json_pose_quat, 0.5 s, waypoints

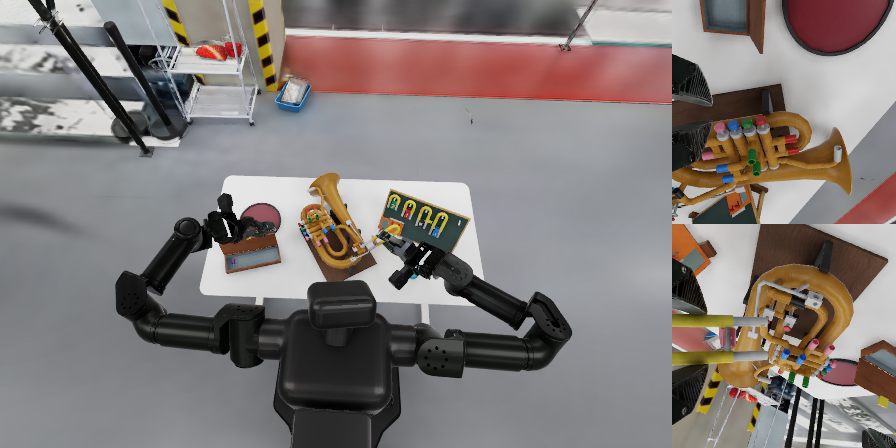R 409 -141 264, 59 56 -58, 27 54 80, 46. L 442 267 232, 37 -52 -77, 24 -74 62, 16. Camera -147 -10 1415, 47 3 -88, 5 -100 -1
{"right": {"position": [0.409, -0.141, 0.264], "rotation": [0.223, 0.264, 0.849, 0.399], "gripper": 0.046}, "left": {"position": [0.442, 0.267, 0.232], "rotation": [0.311, 0.923, 0.179, 0.141], "gripper": 0.016}}

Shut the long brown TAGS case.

{"right": {"position": [0.412, -0.210, 0.255], "rotation": [0.264, 0.251, 0.886, 0.287], "gripper": 0.032}, "left": {"position": [0.448, 0.315, 0.215], "rotation": [0.191, 0.959, 0.143, 0.155], "gripper": 0.012}}
